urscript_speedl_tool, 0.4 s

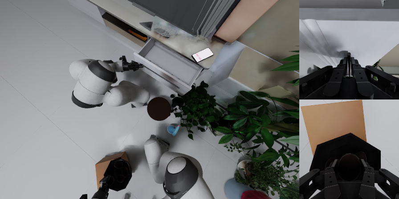R -271 730 -398, 0 99 15, -9 -15 98, 43. L -69 724 480, 100 3 7, 3 -100 2, 8. Camera 825, 1 97 23, 100 -1 0

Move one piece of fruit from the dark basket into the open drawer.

speedl(in_tool([-0.039, 0.086, -0.051, 0.07, -0.04, 0.35]), a=5) # right
rq_move(125) # right
speedl(in_tool([0.001, 0.000, 0.000, 0.00, 0.00, 0.00]), a=5) # left
rq_move(255) # left
